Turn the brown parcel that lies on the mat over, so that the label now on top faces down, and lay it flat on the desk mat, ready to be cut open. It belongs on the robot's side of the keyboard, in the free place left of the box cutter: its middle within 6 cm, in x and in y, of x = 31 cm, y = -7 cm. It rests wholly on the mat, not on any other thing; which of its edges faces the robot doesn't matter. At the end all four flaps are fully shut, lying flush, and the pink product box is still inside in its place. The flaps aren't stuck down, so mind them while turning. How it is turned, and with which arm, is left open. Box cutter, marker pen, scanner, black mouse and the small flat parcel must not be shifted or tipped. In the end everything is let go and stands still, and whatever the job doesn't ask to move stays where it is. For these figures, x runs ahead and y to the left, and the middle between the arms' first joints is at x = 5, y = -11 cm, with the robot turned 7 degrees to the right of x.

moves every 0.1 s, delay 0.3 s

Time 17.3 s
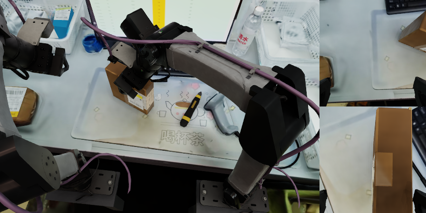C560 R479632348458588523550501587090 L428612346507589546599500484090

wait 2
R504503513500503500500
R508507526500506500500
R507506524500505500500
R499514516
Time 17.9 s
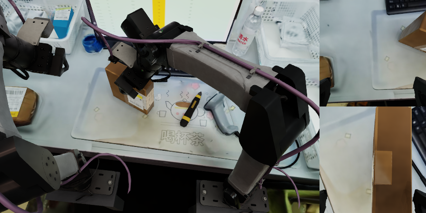C560 R480632348458588523550501587090 L428611346507589546599500484090

R490517508
R486517506
R486519504501499501491
R488519502501499501491
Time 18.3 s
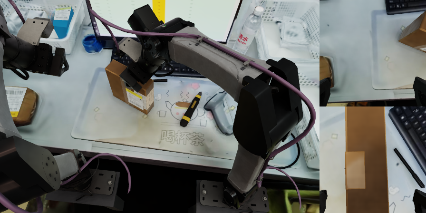C560 R483635355460588525555501583090 L428612346507589546599500484090

R489518500501499500494
R491517499
R492516499
R494514498
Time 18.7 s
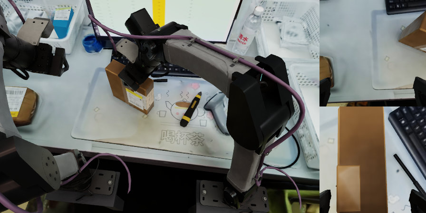C560 R480639357459588526555501584082 L428612346507589546599500484090

R494515498500500500494
R494516498500500499494
R494515497
R495513497499500499494
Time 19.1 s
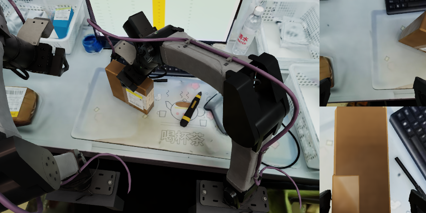C560 R478641358459587526554500584080 L428612346507589546599500484090

R497511496499501499494
R498509497500501499491
R498508497500501499494
R498509496
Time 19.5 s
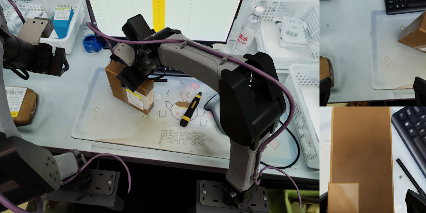C560 R477643359459587526554500584072 L429611346507589546599500484090

R499509496
R499509495
R499508496
R499504498499501500460
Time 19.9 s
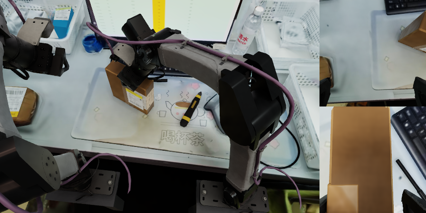C560 R477644359458587526554500584066 L429611346507589546599500484090

R500502500500501500460
R500501501500500500460
R501501501500500500460
R500501500500500500460
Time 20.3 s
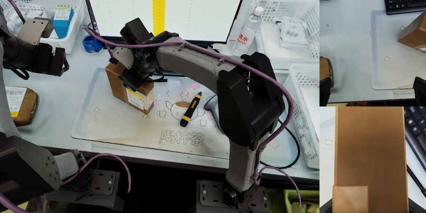C560 R477645358459588526554500584047 L429611346507589546599500484090

R500501500500500500460
R501501501
R500501500
hold
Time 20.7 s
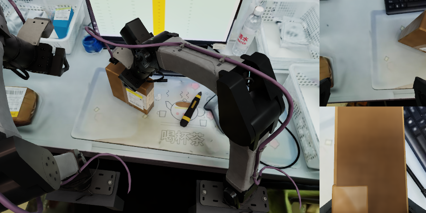C560 R477645358459588526554500584047 L429612346507589546599500484090

hold
R501494501503499499490
R502487502506498498490
R504478497513495496490
R506469493520493494490
R508466492522492493490
R509463496522493494490
R506462501522494496490
R503459503522494498490
R500458500525492499490
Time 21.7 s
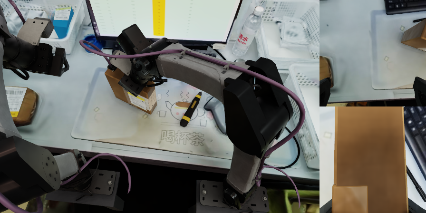C560 R478645354464588532549488586047 L429612346507589546599500484090

R500457496527491499490
R501459493529490498490
R500459494531491498490
R500463497532491499490
